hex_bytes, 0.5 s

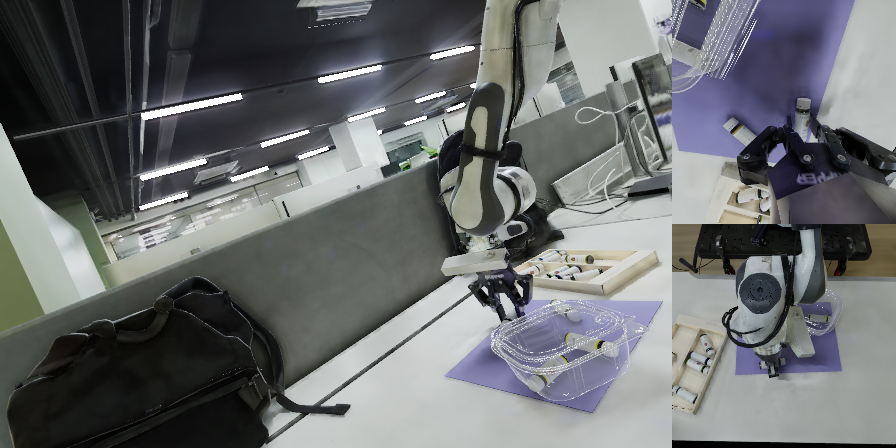R 263 378 787, 0 100 -1, -69 1 73, 38. Camera 393, -2 6 100, 93 37 0

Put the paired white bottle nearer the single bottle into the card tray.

7FE80C7FA8027FD7EDFF9
